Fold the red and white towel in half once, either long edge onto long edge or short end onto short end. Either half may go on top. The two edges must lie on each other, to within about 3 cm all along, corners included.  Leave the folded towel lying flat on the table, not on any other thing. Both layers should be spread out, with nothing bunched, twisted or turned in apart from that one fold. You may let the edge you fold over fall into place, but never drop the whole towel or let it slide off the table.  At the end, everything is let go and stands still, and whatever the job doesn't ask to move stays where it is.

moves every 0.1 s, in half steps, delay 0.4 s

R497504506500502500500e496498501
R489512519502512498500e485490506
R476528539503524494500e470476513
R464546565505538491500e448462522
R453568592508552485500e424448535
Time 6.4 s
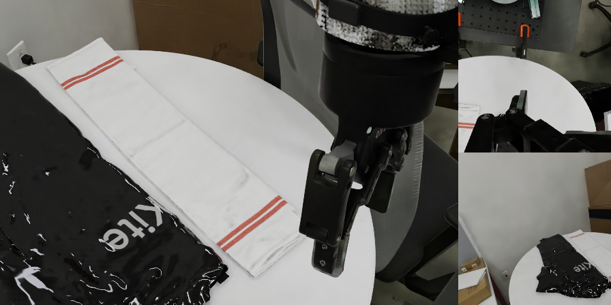C547 R524594308497596472445475420088e621532256

R450590616509564481500e404440548
R449608632511574479500e385434563
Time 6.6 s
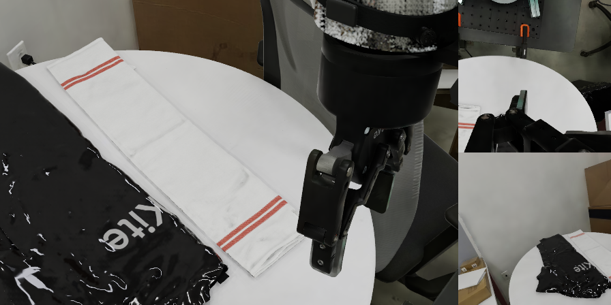C547 R524595309497596472443475421088e620532257

R455626643512582478500e371436577
R462642650512586476500e360442592
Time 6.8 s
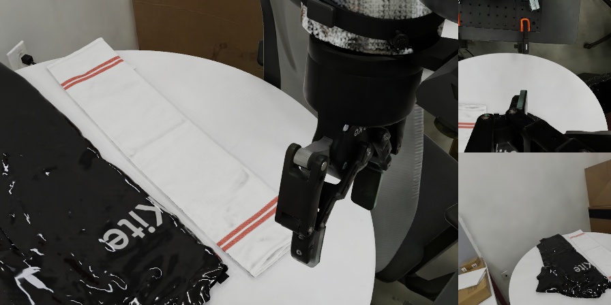C547 R521598313496596474436477427088e617530258

R473658650512590476500e354452605
R483670647514592478500e352464619
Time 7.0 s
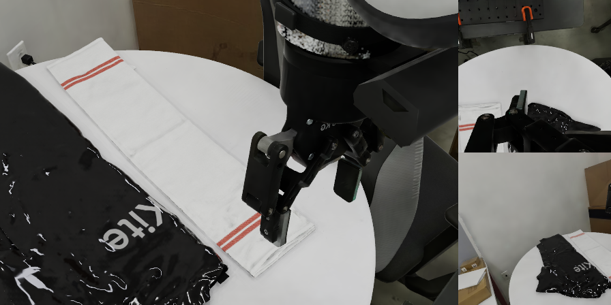C547 R517604321495597477424481438088e612526261

R497678639514592478500e354480629
R509682627513592480500e361496638
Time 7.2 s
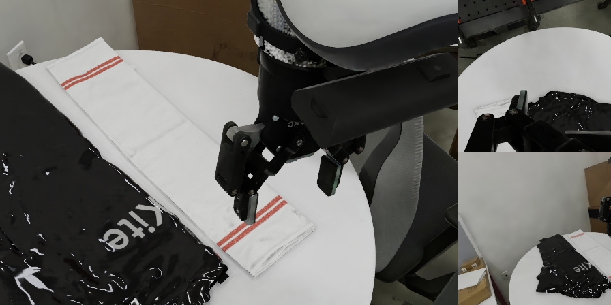C547 R513613331494598481411486456088e603522266

R519684610511588483500e371510642
R526680595510584487500e383526642
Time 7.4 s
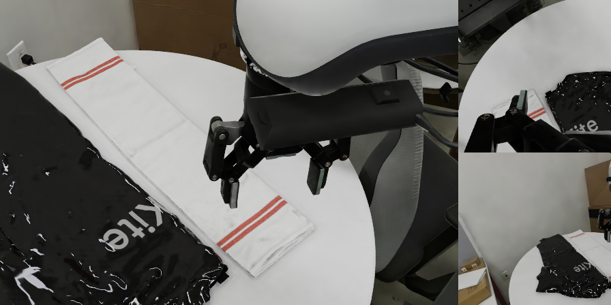C547 R511625342495599485403492478088e594518273

R532674578510580489500e398538638
R535660562509574491500e413546630
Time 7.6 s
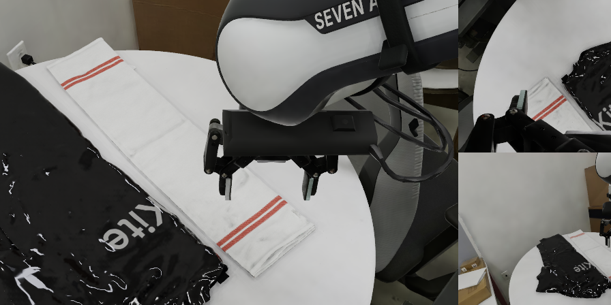C547 R511638352497599489400497501088e584516282

R535644546509566495500e427550618
R529626533507558497500e443552605
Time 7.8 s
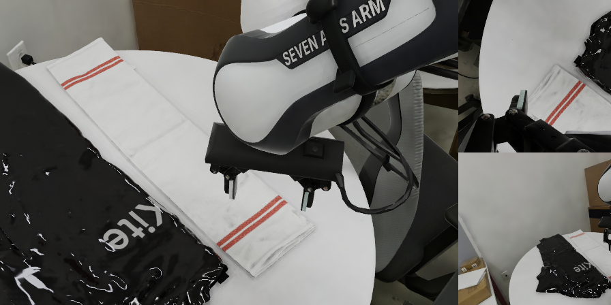C547 R513655362499600493404501530088e573517294

R525604522506550499500e456548588
R518578515504538501500e469540568
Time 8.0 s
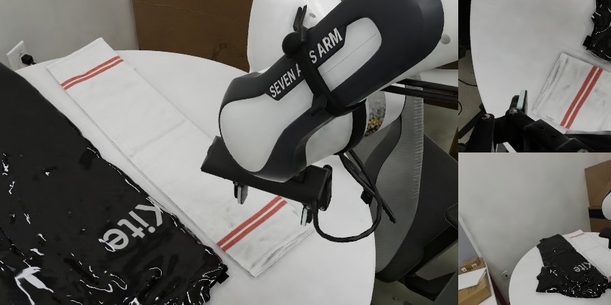C547 R516665366500600495410502544088e567519302

R508550511504526501500e481528546
R498526510504516503500e492516527
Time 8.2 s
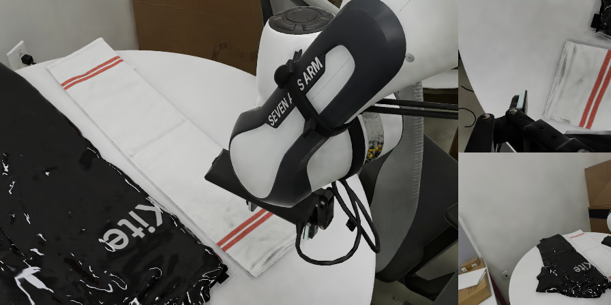C547 R519676369501600497419502558088e562523310

R492508511504508503500
R492498511
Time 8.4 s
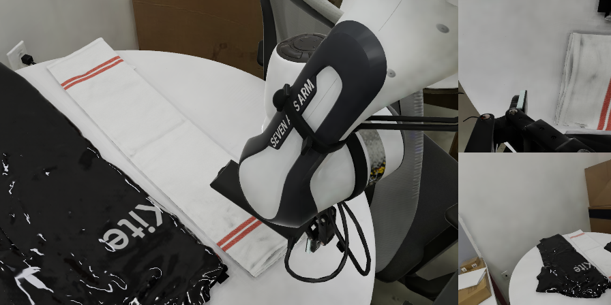C547 R522684370501600498427502568088e558526317

R493496509
R495496509
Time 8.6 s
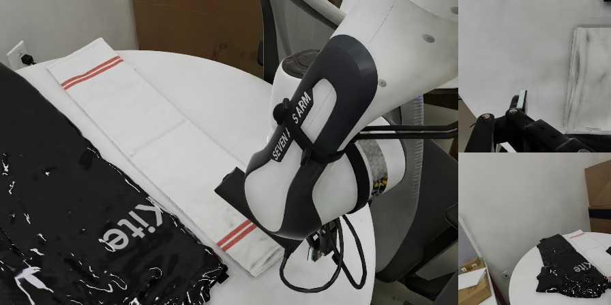C547 R523688370501600499431502573088e556528320

R495496507
R495498505
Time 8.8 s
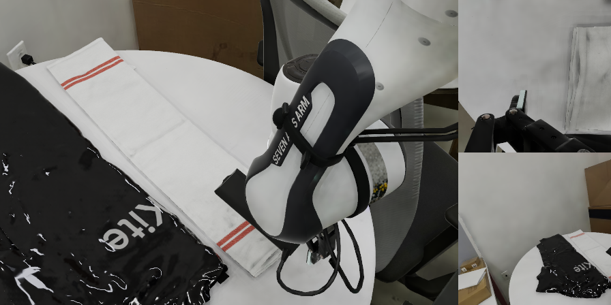C547 R523689370501600499433501574088e556529321

R497498504
hold
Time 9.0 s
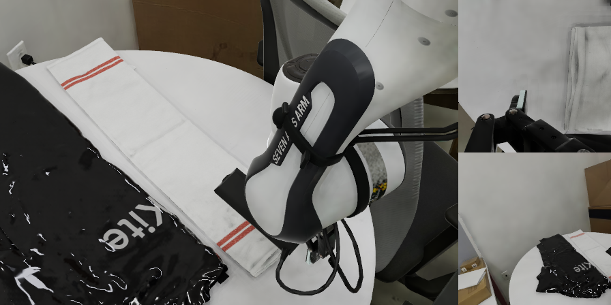C547 R523689371501600499433501574088e556529321

hold
hold
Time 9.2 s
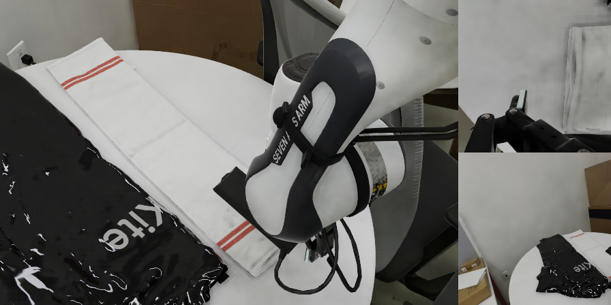C547 R522689371500600500433500574088e556529321

hold
R500506502498500500476
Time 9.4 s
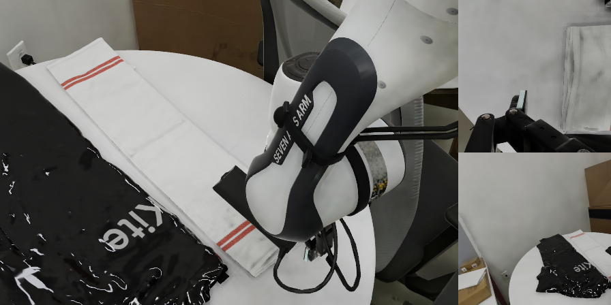C547 R522689372500600500433500574088e556529321

R498512502498500500476
R497514504498500500479
R497520504500500500465
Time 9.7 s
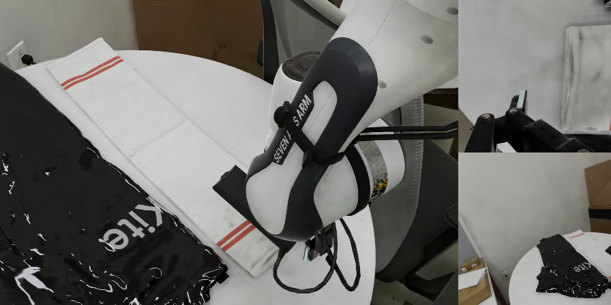C547 R522689372500600500433500574088e556529321

R495522503500500500475
R495520503500500500476
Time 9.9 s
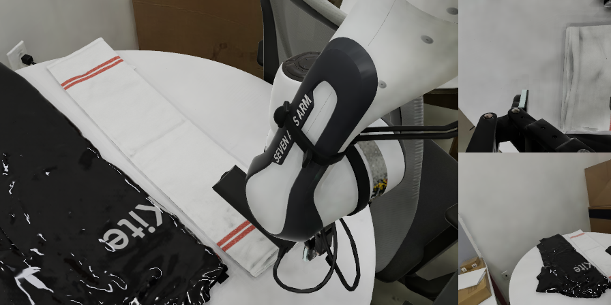C547 R522689372500600500433500574080e556529322

R495522503500500500486
R493522505
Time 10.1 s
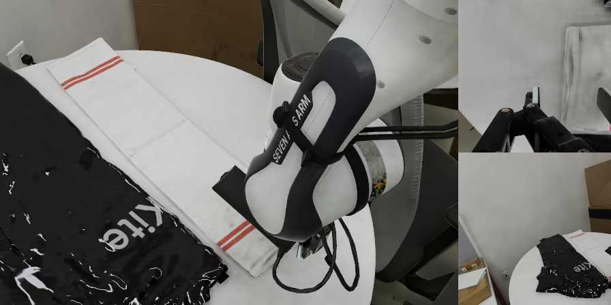C547 R522689372500600500433500575064e556529322

R495520505
R495522503
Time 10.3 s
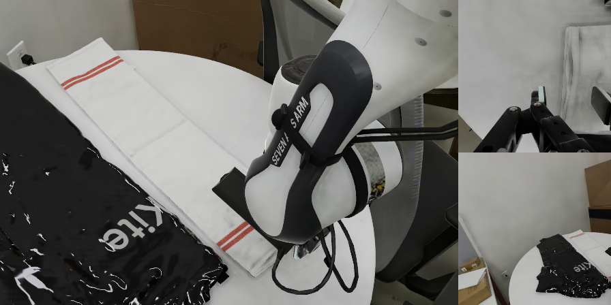C547 R522690372500600500433500575048e556530323

R498522502
R498520502
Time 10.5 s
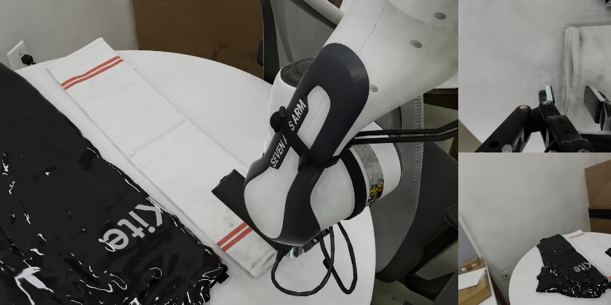C547 R522692372500600500433500575039e555531324

R498520502
R498522502
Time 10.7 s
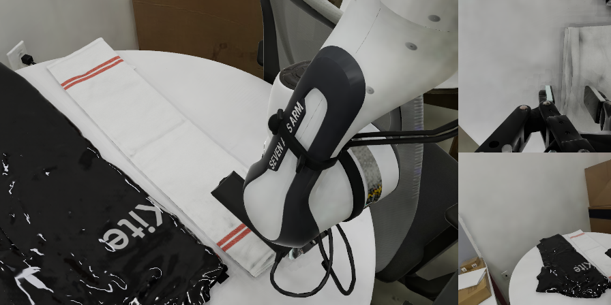C547 R521693372500600500433500575039e554532325

R498522500
R500500500
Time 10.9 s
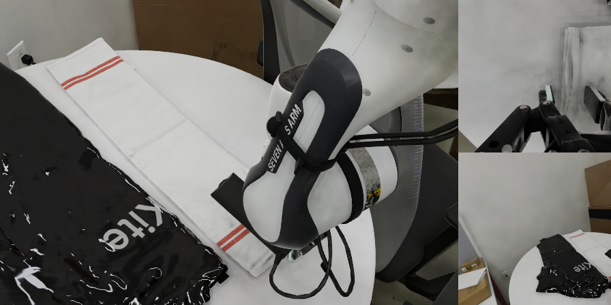C547 R521694373500600500433500575039e554533326

R500500500
hold
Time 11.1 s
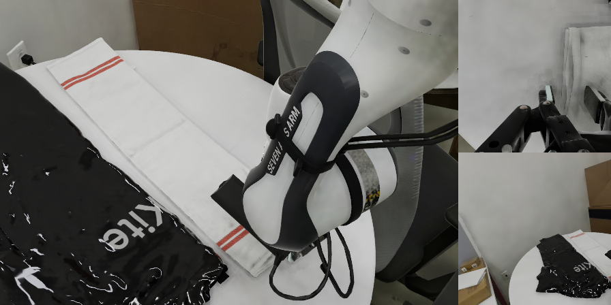C547 R521695373500600500433500575039e553533327

hold
R502500498500500500460
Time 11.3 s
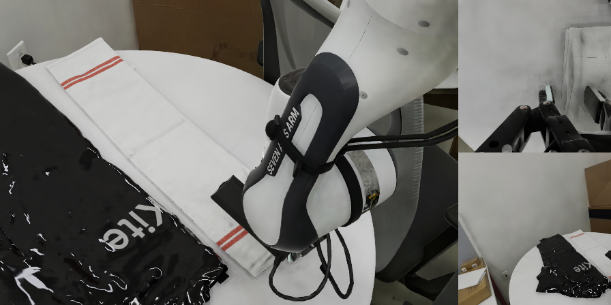C547 R521695373499600500433499575039e553533327

R502500498500500500460
R503500496498500500463
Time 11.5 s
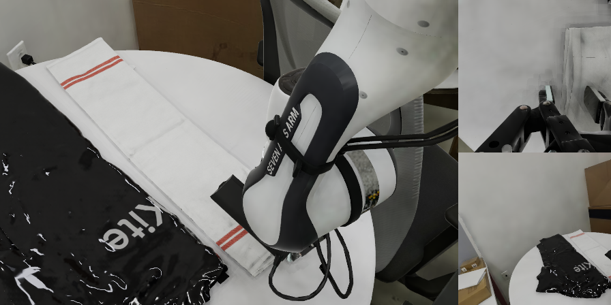C547 R521695373499600500433499575039e553534327

R505502493498500500474
R505506491498500498484
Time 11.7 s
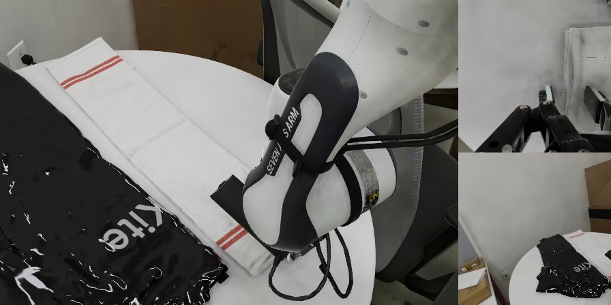C547 R521695373499600501433499575038e553534327

R505506491498500498491
R505504491498500498491
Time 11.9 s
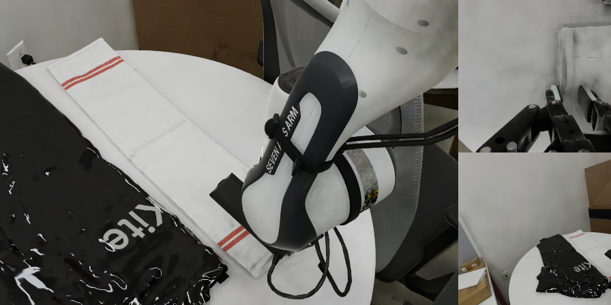C547 R520695374499600501433498575021e553533327

R505504493498500498491
R505504493
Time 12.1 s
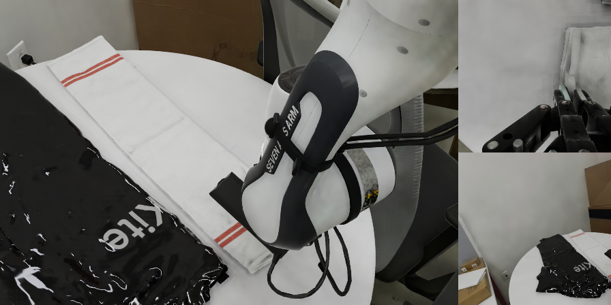C547 R520694374499600501433498575009e553533327

R503502494
R503502494
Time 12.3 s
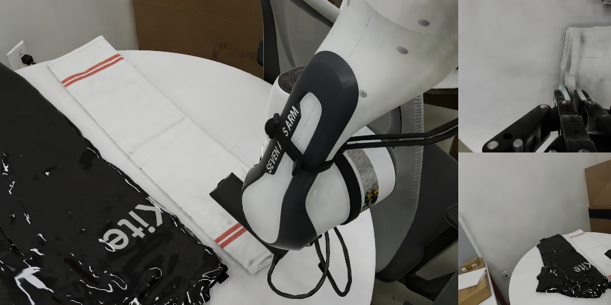C547 R520695374499600501433498575009e553533327

R503502496
R516460486502500502491
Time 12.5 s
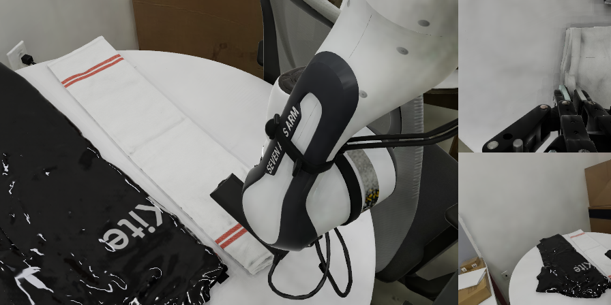C547 R521695373499600501433499575009e553533327

R530416474
R544374466505500505491
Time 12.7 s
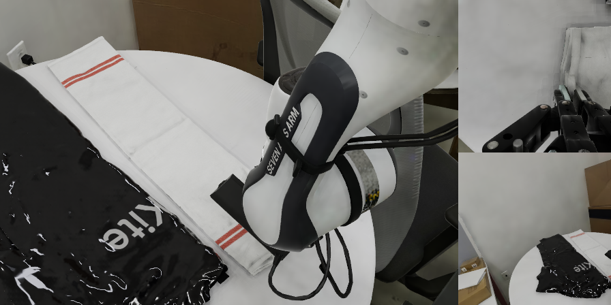C547 R521695373499600501433499575009e553533327

R550336465509500507491
R538360476509500509491
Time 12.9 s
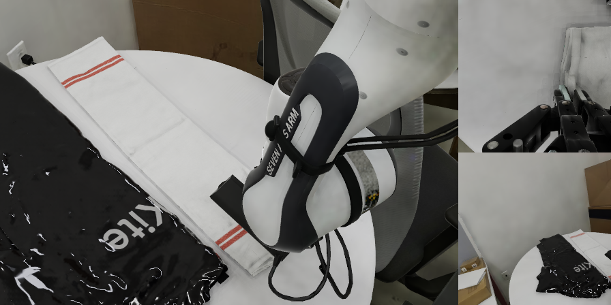C547 R521695373499600501433499575009e553533326

R537352473511498510491
R537348471511498510491
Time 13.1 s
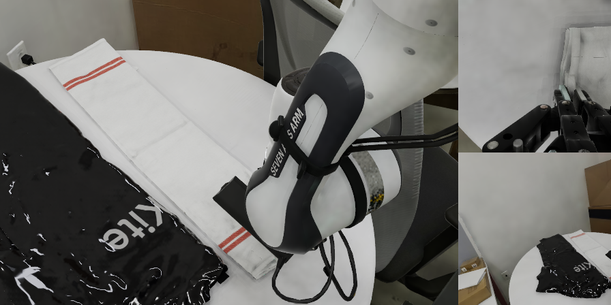C547 R523691370500600500434500575009e556529322

R539334472511496510491
R539320472513496510491
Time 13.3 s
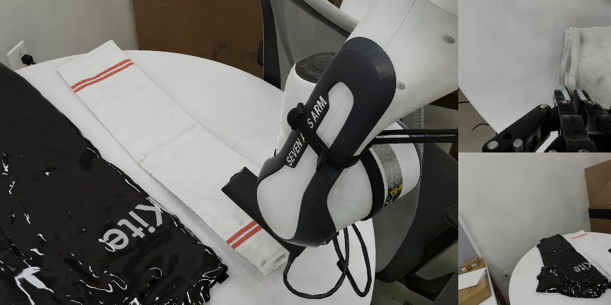C547 R526684369499600501434499575009e560525316

R531360481511498510491
R531358483511498508491
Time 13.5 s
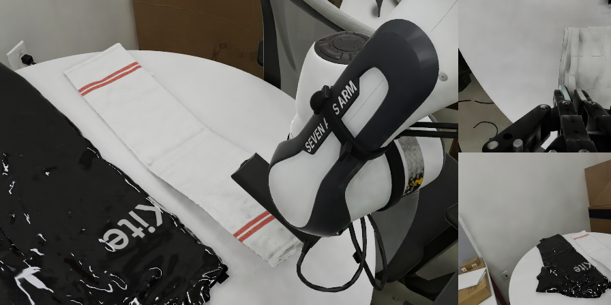C547 R528675367498600502434497575009e567520306

R531356483509498507491
R530340487509498507491
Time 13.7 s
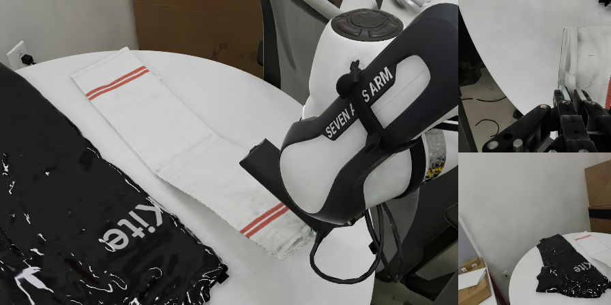C547 R530665364497600503434496575009e573517295

R530324490511498508491
R527322494511498508491
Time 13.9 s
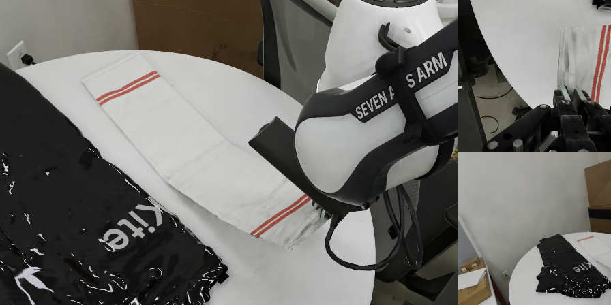C547 R532653362496600504434494575009e582516280

R525326496511496508491
R520374501511496506491
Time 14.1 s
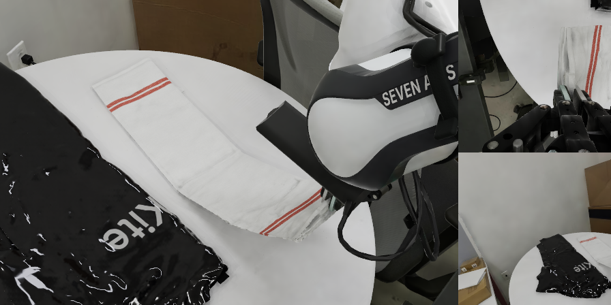C547 R533647361495600504434494575009e586517273

R517422507510496504491
R515460510508496501491
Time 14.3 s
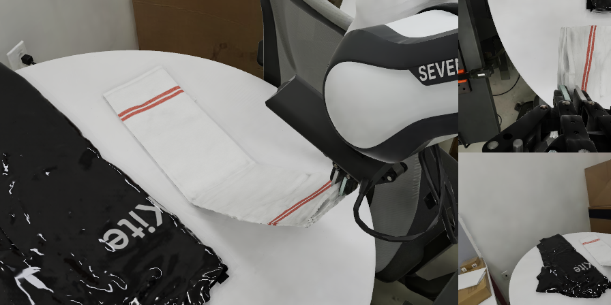C547 R535636359494600505435493575009e592520262

R512478514
R512484516
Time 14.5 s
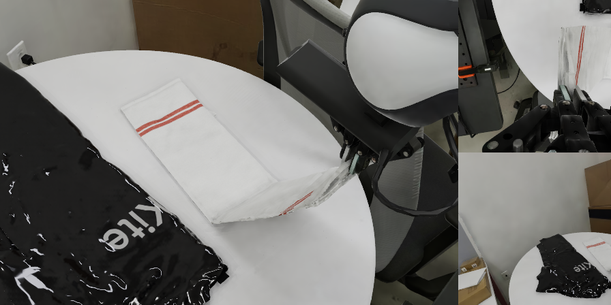C547 R536625358493600506435491575009e596523254

R512484516
R510484516
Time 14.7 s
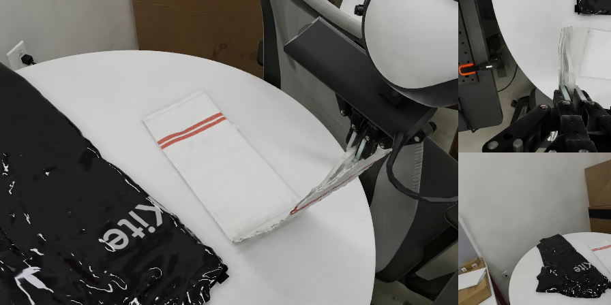C547 R536619357492599508435489575009e598526250

R504484513
R501488506
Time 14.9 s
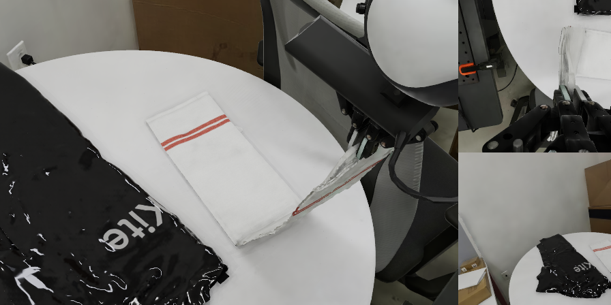C547 R537619357491599508435488575009e599526249

R498494502
hold
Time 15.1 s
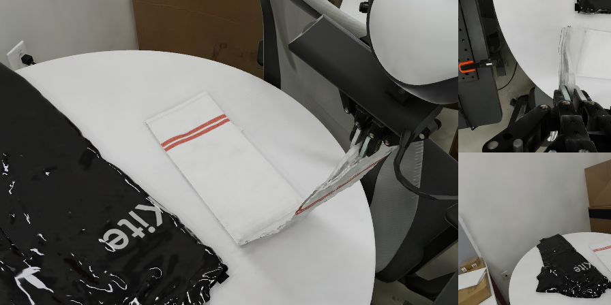C547 R538619358492599508434488574009e598526249

hold
hold
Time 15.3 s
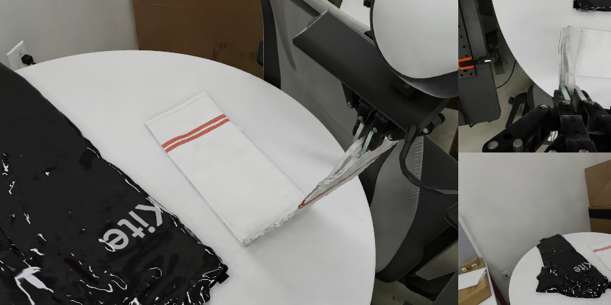C547 R538617359491599510434487574009e598526248

hold
hold
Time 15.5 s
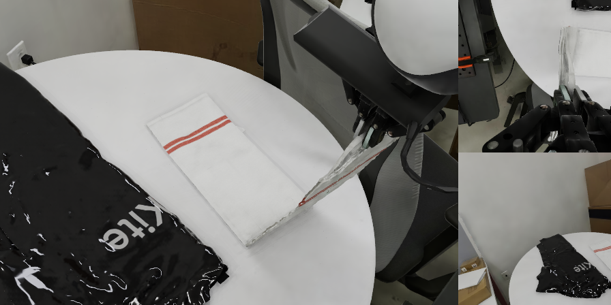C547 R538617359491599510434487574009e598526248

hold
hold
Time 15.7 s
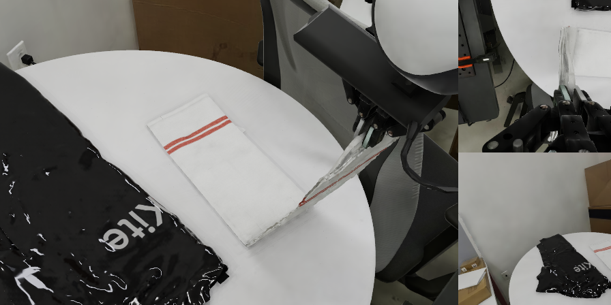C547 R538617359491599510434487574009e598526248

hold
R490496515498504500491
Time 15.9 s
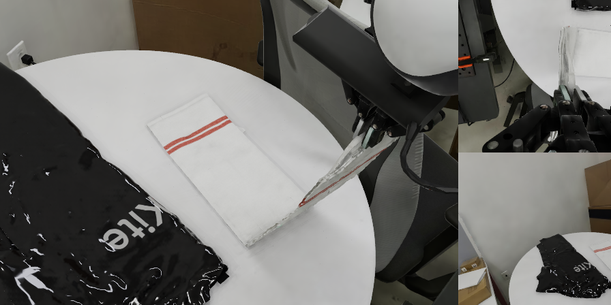C547 R538617359491599510433487573009e598526248

R479490529496508499491
R461484553494512497491
R448482573491516495491
R448488571489514494491
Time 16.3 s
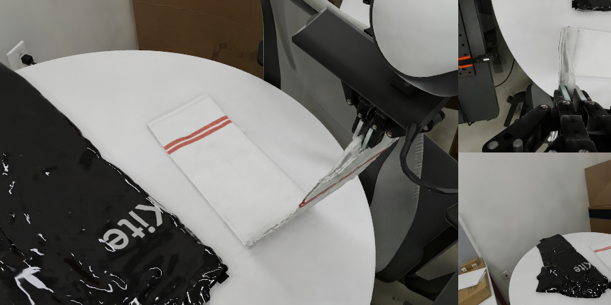C547 R538617359492599510433487573009e598526248

R443492578487512494491
R440496584487512494491
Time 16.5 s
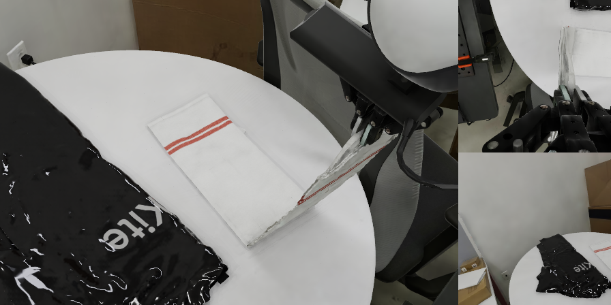C547 R536615361492599511435487574009e596525250

R437496589487512494491
R453500570491510495491
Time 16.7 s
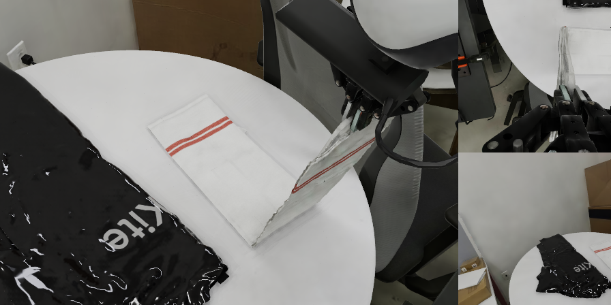C547 R534614364493599510436487576009e594523254

R450504573491508495491
R450508575491506493491
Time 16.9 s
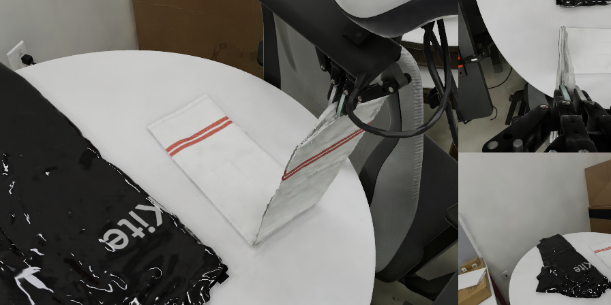C547 R531613369494599508438490578009e590520260

R442508584491504493491
R455508568491504495491
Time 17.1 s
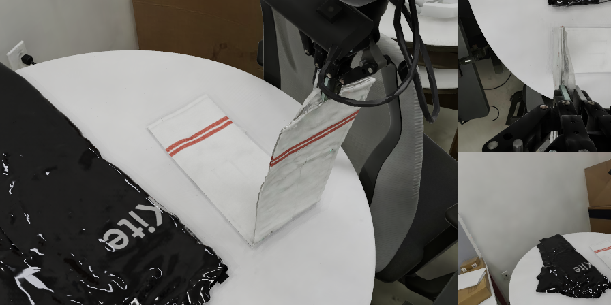C547 R527612374495600506439492579009e587518267

R452518572491504495491
R450524577491504495491
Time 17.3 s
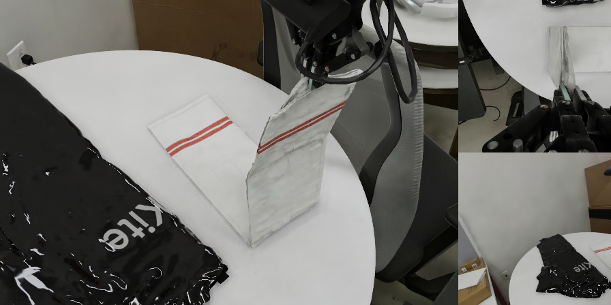C547 R524612379496600505440494580009e583517274

R442526584493504493491
R453524568493504495491
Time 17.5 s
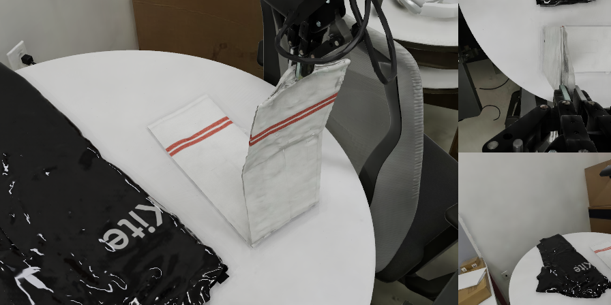C547 R520611383498600503440496580009e580516280

R453532568493502495491
R450538571493502495491
